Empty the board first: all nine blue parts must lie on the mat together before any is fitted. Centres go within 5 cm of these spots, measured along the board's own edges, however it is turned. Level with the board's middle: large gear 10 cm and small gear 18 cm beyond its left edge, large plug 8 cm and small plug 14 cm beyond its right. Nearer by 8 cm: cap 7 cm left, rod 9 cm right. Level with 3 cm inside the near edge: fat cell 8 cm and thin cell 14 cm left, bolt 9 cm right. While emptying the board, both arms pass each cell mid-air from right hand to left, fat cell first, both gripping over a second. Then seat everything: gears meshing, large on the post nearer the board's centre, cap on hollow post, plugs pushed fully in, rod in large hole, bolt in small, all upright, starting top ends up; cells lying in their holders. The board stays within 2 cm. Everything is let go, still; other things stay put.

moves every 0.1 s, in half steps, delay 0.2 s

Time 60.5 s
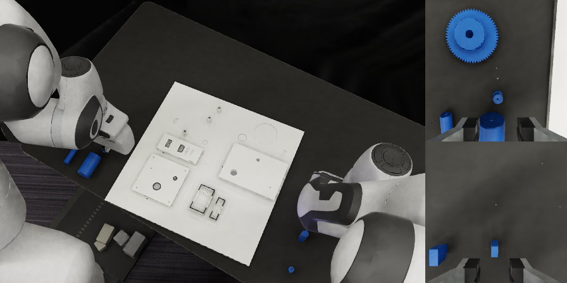C563 R575747329499600500592501460025e552606262 L427751371495599489592500460033e427601322

R424490421487500505507 L500532504
R419494415489502504500 L498522501
R417498412487502505500 L500510500
R416496415489500504500 L500508500
R429502426489500504500 L500508500
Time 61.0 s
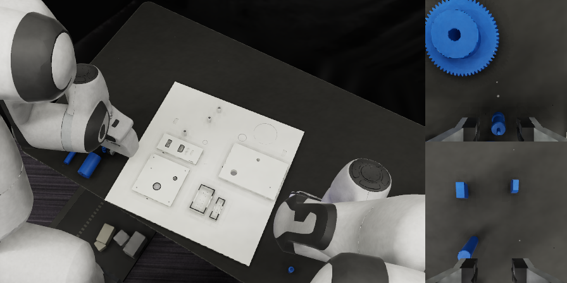C563 R556743310495599489591500460030e543599252 L427759372495599489592500460033e429607332

R437508435491500505500 L500506500
R461516460495502503500 L500502500502502499467
R477520476 L501500502502502499467
R494514494 L498500501500500500483
R498508497 L500500500500500500489
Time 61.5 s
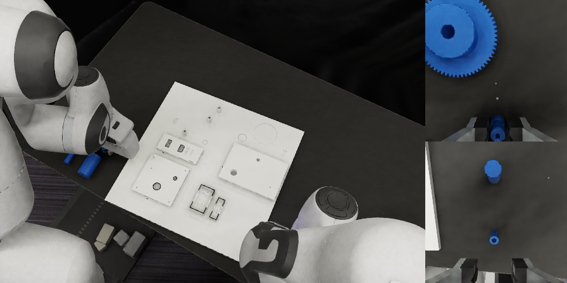C563 R543745296492598483591500459030e537596247 L427761372496599490591500460011e429608334

L500500500500500500489
L500500500500500500489
hold
hold
R504512507 L500488500
R506526515 L500476500
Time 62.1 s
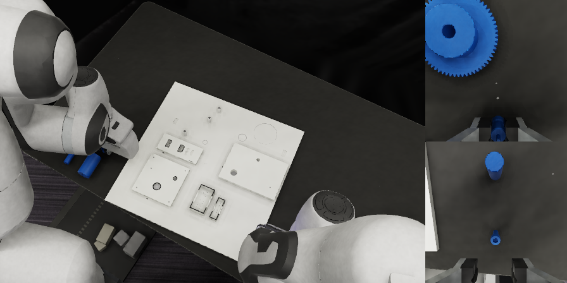C563 R542746296492598483591500459030e539598250 L427761372496599489591500460011e429607332

R506542515 L507448500
R504548507 L514432501
R500536500 L554434510
R497524499 L589448518
R498514501 L619476526
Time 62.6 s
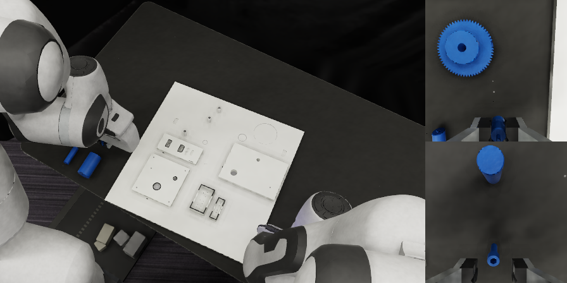C563 R543755297492598483591500459030e543601258 L431749373496599490592499460011e430602324

R500512500 L623494528
R501508502 L618504529
R501506502 L619504530
R499504503500500500470 L608508527
R498504501500500500470 L593516525
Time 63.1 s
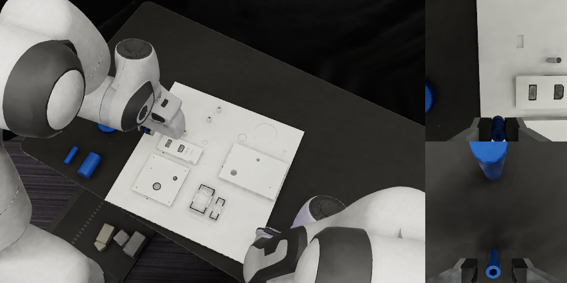C563 R543757297493598483591500459030e544603261 L463746380496599490591500459011e438603323

R498504501500500500483 L550532515
R500504500500500500489 L520536507
R500504500500500500489 L499520503
R500504500500500500489 L498504501
L501494502
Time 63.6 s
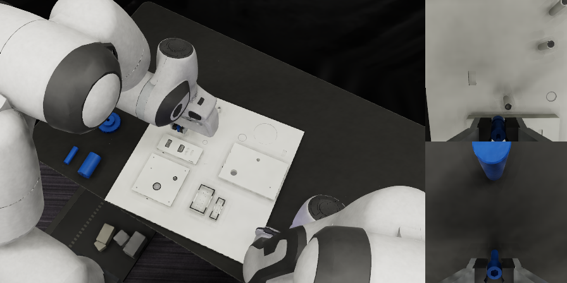C563 R543757297493598483591500459012e544603262 L476752383496599489591500460011e445608328

hold
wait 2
L510502501
L518506503
L521510504
L514512504
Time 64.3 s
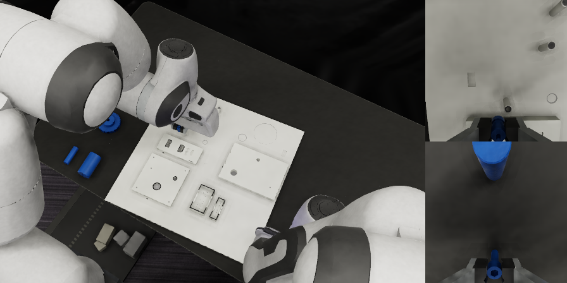C563 R543757297493598483591500459012e544603262 L477752384496599490591500459011e446609329

L504510502
L501508502
L502506503
L502504503
L501502502
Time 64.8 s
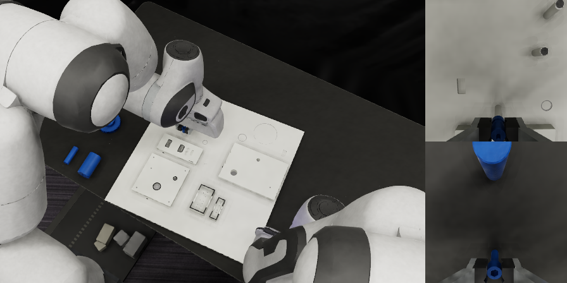C563 R543757297493598483591500459012e544603262 L479754384496599489591500459011e447610330

L498504501
L499504498
hold
hold
L503500501
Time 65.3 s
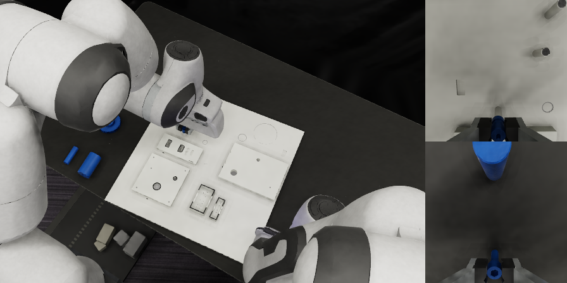C563 R543757297493598483591500459012e544603262 L479754384496599489591500460011e448611331

L503502501
L500504500
L498508501
L498512501
L498510501
L500508500
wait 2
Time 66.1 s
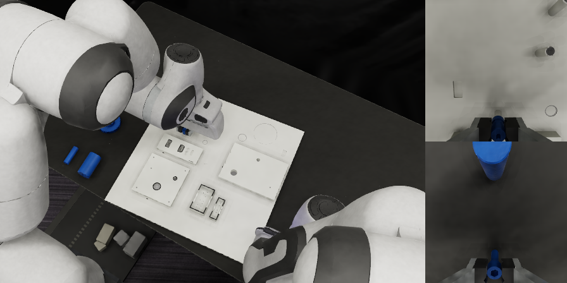C563 R543757297493598483591500459012e544603261 L479756384496599489592500460011e448612332

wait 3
L500500500
R500490500 L500498500500500500514
R500478500 L500498500500500500512
R491454505 L500498500500500500512
R483436510 L500496500
R448442537 L500488500
R421458560 L500478500
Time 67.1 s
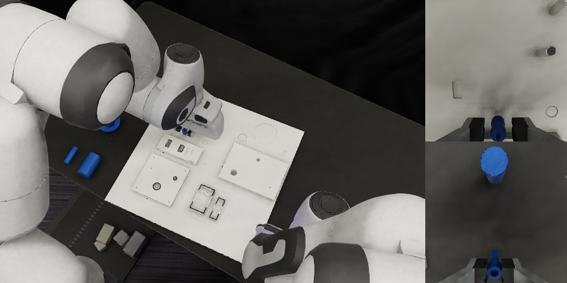C563 R542750298493598483591499459012e541601257 L479756384496599489592500460024e448611331

R399486577 L499462498
R402498578 L498454497
R406504577 L461456500502498499528
R404502578 L424464505503498498528
R402500578 L378484508505500497518
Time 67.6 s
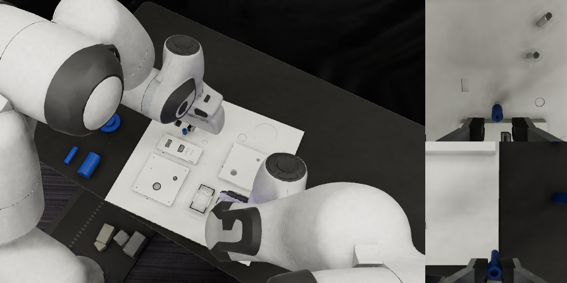C563 R519745316493598483591500459012e534600258 L478747384496599490592500460034e444607327

R402500578 L364494509507502496500
R404502578 L362502509508500498500
R405500580 L364500509508500498500
R405502580 L377500511507502496500
R403502579 L385504509509500495500
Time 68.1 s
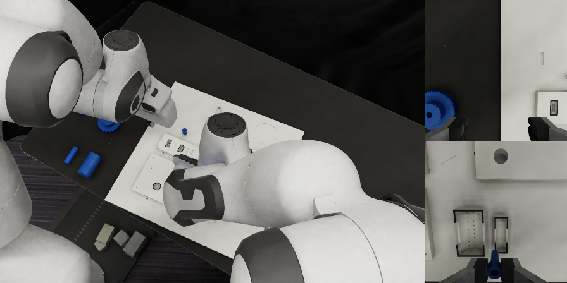C563 R494745336492598483591500459012e529609271 L444746387498600496592500460053e433603324

R417516569 L422514506505500497500
R430528559 L454520501
R463540533 L490516503
R485538513 L498506504
R501518502
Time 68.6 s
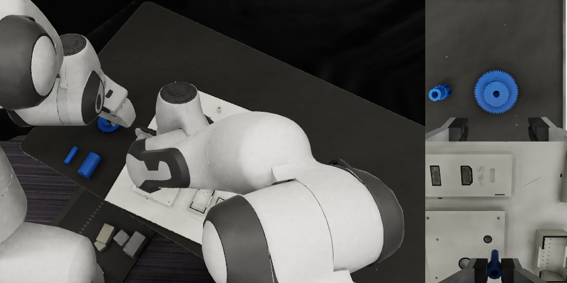C563 R476749351493598483591500459012e523619282 L426748389500600499592500460053e426603326

hold
R496496500
R496498498
R499498498
hold
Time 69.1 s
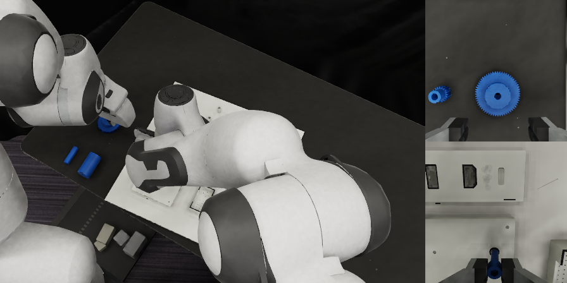C563 R475753352493598483591499459012e522623285 L426748389500600499592500460053e426603327

hold
hold
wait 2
R499502498 L504510511
R499504498 L510522522
R499506498 L510540525
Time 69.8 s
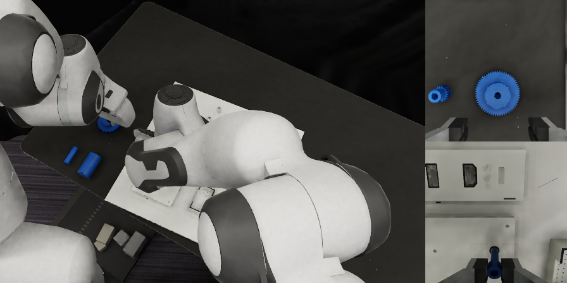C563 R475752352493598483591499459012e522622285 L426748389500600499592500460053e426604328

R498508501 L508548518
R499506503 L502538508
R500504504 L500524504
R500502504 L499514503
R498504501 L499512503
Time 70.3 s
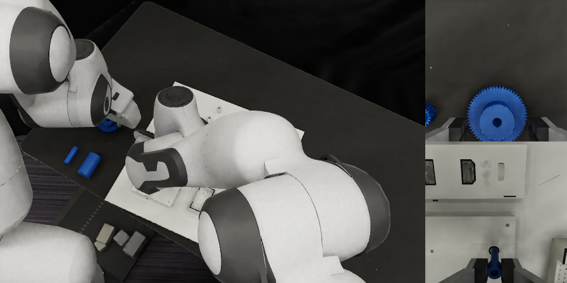C563 R475753352493598483591500459012e522623286 L428757392500600499592500460053e427609336

R497504499 L502510503
R499504498 L499508503
R501502502 L499506503502500499460
R503504501 L499506503502500499460
R501504502 L500504500500500500462
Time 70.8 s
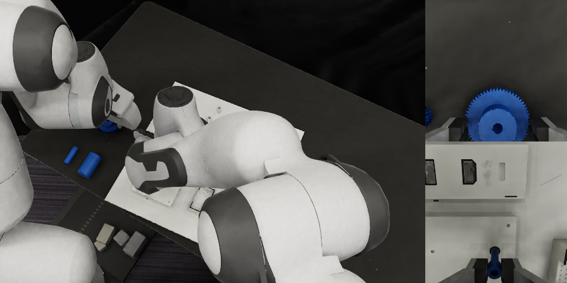C563 R475753351493598482591500459012e522623286 L428758392500600499592499460038e427611337

R501506502 L500504500498500501468
R501510502 L500504500498500501468
R501512502 L500504500498500501468
R501514502 L500504500
R501516502 L500504500
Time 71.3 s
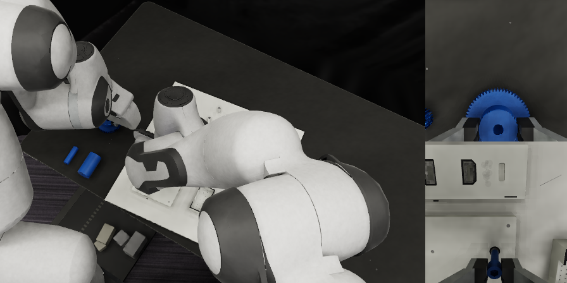C563 R475754351493598482591500459012e522623286 L428758393500600499592499460032e427611337

R501516502 L500504500
R501514502 L500504500
R501514502 L500504500
R501514502 L500504500
R501514502 L500504500
R501514502 L500504500
R501514502 L500504500
R501514502 L500504500
R501514502 L500504500
R501514502 L500504500
R501514502 L500504500
R501514502 L500504500
R501514502 L500504500
R501504502 L500504500
R501494502 L500504500
R501494502 L500504500
R500494500 L500504500
R499500498 L500504500
R499504498 L500504500
R501504502 L500504500
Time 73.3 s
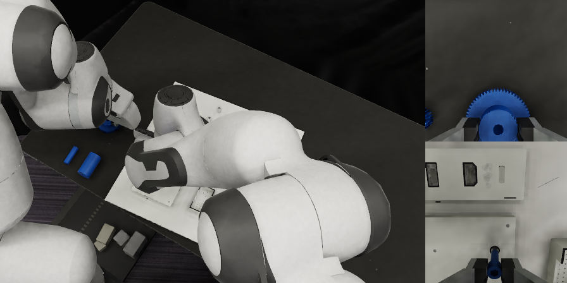C563 R475753352493598483591499459012e522622285 L428758393500600499592499460032e427611337

R500506504 L500504500
R499506503 L500504500
R498506504 L500504500
R497504502 L500504500
R497502499 L500504500
L500504500
R501502497 L500504500
R502502499 L500504500
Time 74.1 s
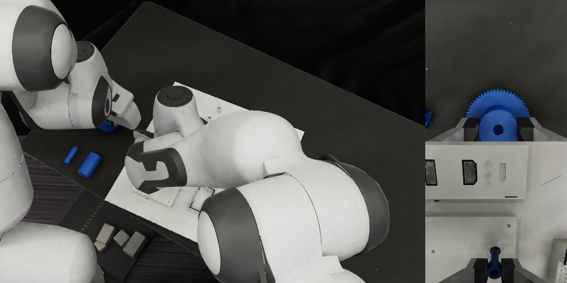C563 R475753351493598482591499460012e522623286 L428758393500600499592499460032e427611337

R503502501 L500504500
R504504502 L500504500
R504504502 L500504500
R501506502 L500504500
R499508503 L500504500
R499510503 L500504500
R499514503 L500504500
R498516501 L500504500
R498516501 L500504500
R499516503 L500504500
R499516503 L500504500
R498516501 L500504500
R498516501 L500504500
R498516501 L500504500
R498516501 L500504500
R498516501 L500504500
R498516501 L500504500
R498516501 L500504500
R498516501 L500504500
R498516501 L500504500
R498516501 L500504500
R498516501 L500504500
R498504501 L500504500
R498494501 L500504500
R498494501 L500504500
R500494500 L500504500
R499500498 L500504500
R499504498 L500504500
R501504502 L500504500
R500506504 L500504500
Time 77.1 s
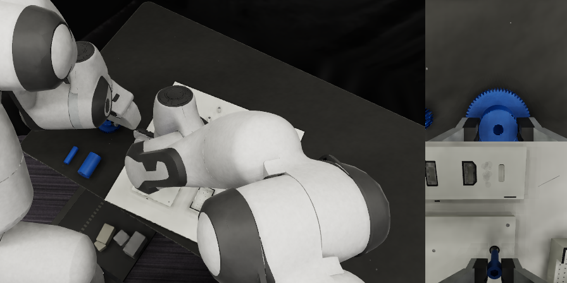C563 R475753351493598482591499459012e522623285 L428758393500600499592499460032e427611337

R499504505 L500504500
R498504504 L500504500
R496502500 L500504500
R496502498 L500504500
R498502497 L500504500
L500504500
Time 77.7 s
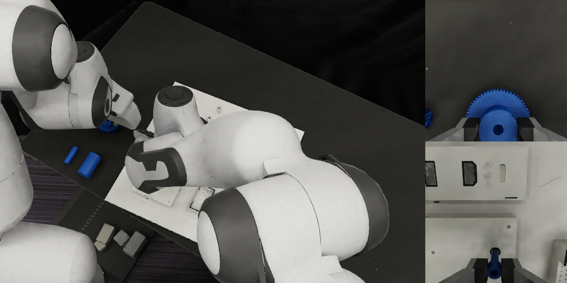C563 R474754352493598482591499459012e522623286 L428758393500600499592499460032e427611337

R501502497 L500504500
R502502496 L500504500
R503502498 L500504500
R504504500 L500504500
R504504502 L500504500
R504504502 L500504500
R501506502 L500504500
R499508503 L500504500
R498510501 L500504500
R498514501 L500504500
R498514501 L500504500
R499516503 L500504500
R498516501 L500504500
R498516501 L500504500
R498516501 L500504500
R498516501 L500504500
R498516501 L500504500
R498516501 L500504500
R498516501 L500504500
R498516501 L500504500
R498516501 L500504500
R498516501 L500504500
R498516501 L500504500
R498516501 L500504500
R498516501 L500504500
R498504501 L500504500
R498494501 L500504500
R498494501 L500504500
R500492500 L500504500
R500496500 L500504500
R500500500 L500504500
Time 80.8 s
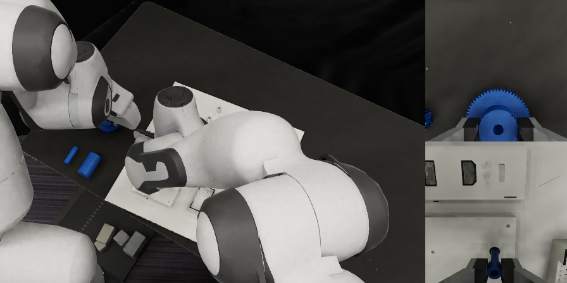C563 R475753352493598483591499459012e522623286 L428758393500600499592499460032e427611337

R501502502 L500504500
R500504504 L500504500
R498502504 L500504500
R495502503 L500504500
R496500500 L500504500
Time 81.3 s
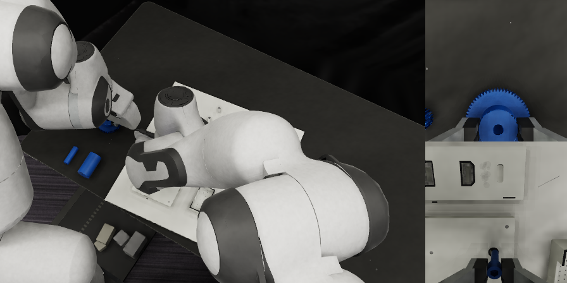C563 R475754352493598483591499459012e522623286 L428758393500600499592499460032e427611337

R496500500 L500504500
R496500498 L500504500
R496500498 L500504500
R498500497 L500504500
R499500494 L500504500
R500500496 L500504500
R501500495 L500504500
R502500496 L500504500
L500504500
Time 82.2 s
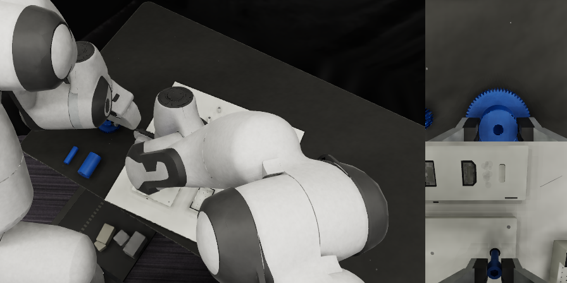C563 R475754352493598483591500459012e521623286 L428758393500600499592499460032e427611337

R502500499 L500504500
R503500501 L500504500
R500502500 L500504500
R497504499 L500504500
R497508499 L500504500
R497510499 L500504500
R499508498 L500504500
R499506498 L500504500
L500504500
L500504500
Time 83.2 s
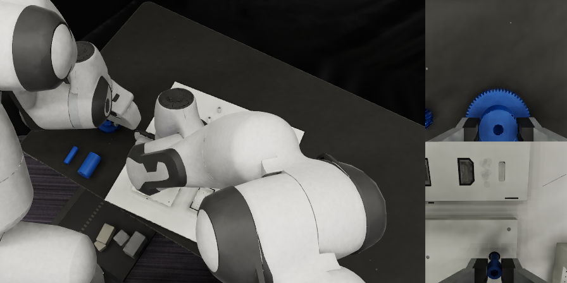C563 R475755352493598483591500459012e521624286 L428758393500600499592499460032e427611337

L500504500
L500504500
L500504500
L500504500
L500504500
L500504500
L500504500
L500504500
L500504500
L500504500
L500504500
R499500498 L500504500
L500504500
R499498498500498500514 L500504500
R499498498500498500512 L500504500
R499498498500500500512 L500504500
R500496504 L500504500
R501486506 L500504500
R502478503 L500504500
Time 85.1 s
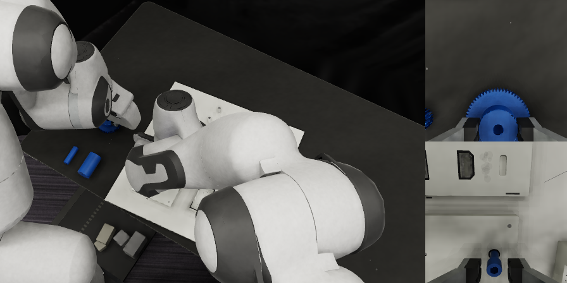C563 R475756351493598483592499460024e521623286 L428758393500600499592499460032e427611337

R500460500 L500492500
R499450498 L500480500
R526446485500500500513 L509450499
R550450471500500500513 L516422500
R589470453504500500509 L562424499
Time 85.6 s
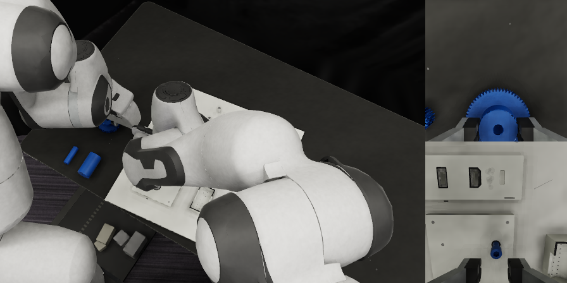C563 R475748352493598483592499460025e522619282 L428756393500600499592499460032e428610335

R602486445506500499500 L597440499
R612500438506500499500 L631476503
R611500440506500499500 L632492504
R609496444508500498500 L629500506
R608496442508500498500 L630502508
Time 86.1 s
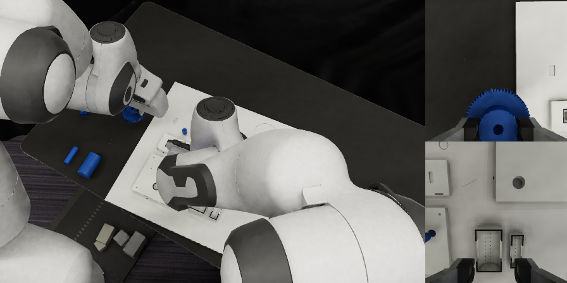C563 R499743339495599486592499460036e529608271 L450743393501600499592499460032e434603324

R608498442506500499500 L632498509
R610498443506500499500 L632498509
R611498445506500499500 L618510508
R610498443508498498500 L603524507
R597498448506498499500 L557538506
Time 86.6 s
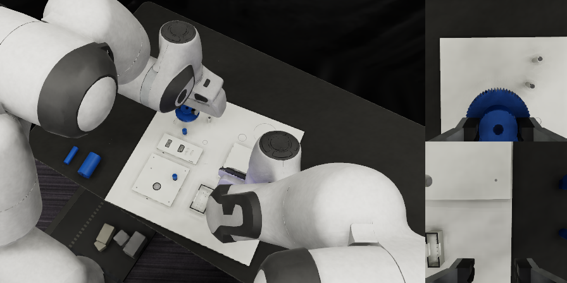C563 R530743324497600492591499459036e536601259 L488744394501600499592499460032e446608327

R587498454506500499500 L522540506
R558498469 L497520506
R541498479 L498502504
R516498491 L502492503
R506498499 L500494500
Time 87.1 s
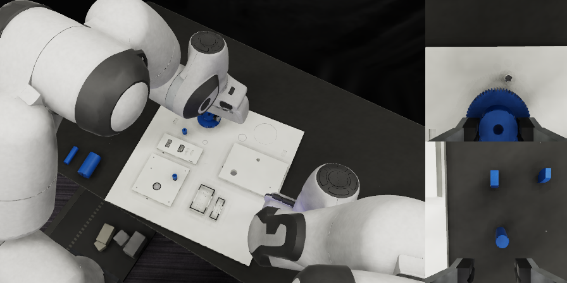C563 R549743314498600495592500460036e539598253 L495752394500600499592499460032e453614332

L500496500
L500496500
L500496500
hold
hold
hold
